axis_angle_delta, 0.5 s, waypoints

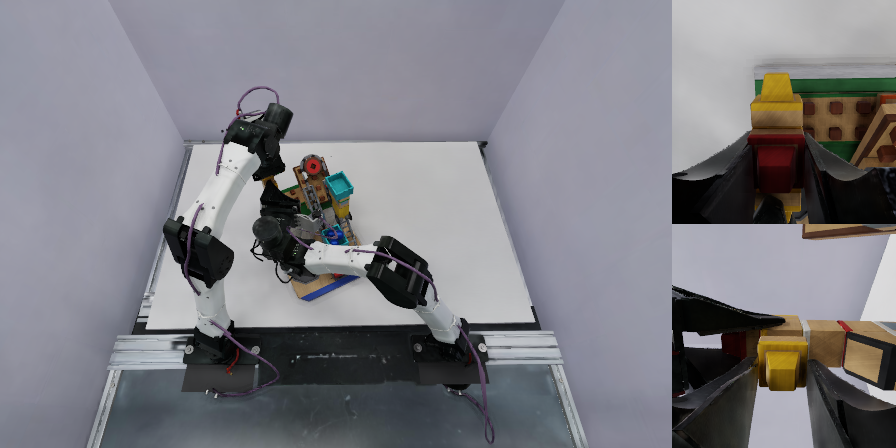R 363 168 227, 100 -9 -1, -1 -1 -100, 31. L 412 190 241, 53 27 -80, 44 -90 -1, 31. Camera -173 14 950, 51 -2 -86, -1 -100 1

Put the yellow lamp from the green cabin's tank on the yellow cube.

right position: 0.4 0.2 0.0; rotation: -0.03 0.00 1.00 0.9; gripper: 1.7
left position: -0.3 0.2 -0.4; rotation: 0.33 0.94 0.05 1.4; gripper: 1.8
